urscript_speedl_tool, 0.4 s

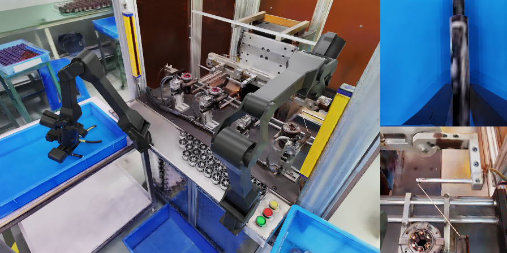R 378 390 601, 52 65 55, 72 0 -69, 86. L -533 762 718, -37 92 10, 25 0 97, 9. Camera 785, 0 65 76, 100 0 0

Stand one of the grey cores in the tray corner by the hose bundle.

speedl(in_tool([0.000, 0.000, 0.000, 0.00, 0.00, 0.00]), a=5) # right
rq_move(0) # right
speedl(in_tool([0.001, -0.001, 0.001, -0.01, 0.00, 0.01]), a=5) # left
rq_move(160) # left
